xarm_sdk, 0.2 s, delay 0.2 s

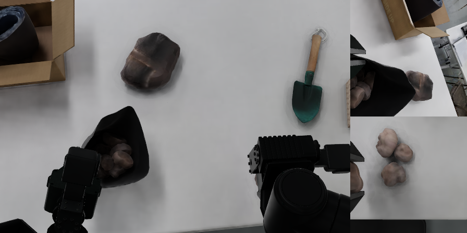R 404 -143 46, -1 1 -100, -100 -2 1, 42. L 435 198 153, 76 1 -65, -19 -95 -23, 9. Camera 217 37 1031, 31 -1 -95, -4 -100 0
right.set_servo_cartesian([403.5, -143.3, 46.2, 179.7, 0.8, -88.6])
right.set_gripper_position(335)
left.set_servo_cartesian([434.9, 197.7, 152.7, -160.3, -46.6, -25.8])
left.set_gripper_position(71)

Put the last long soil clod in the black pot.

right.set_servo_cartesian([414.1, -85.2, 113.0, 185.5, 7.2, -81.3])
right.set_gripper_position(0)
left.set_servo_cartesian([435.1, 197.9, 152.9, -160.3, -46.6, -25.8])
left.set_gripper_position(0)
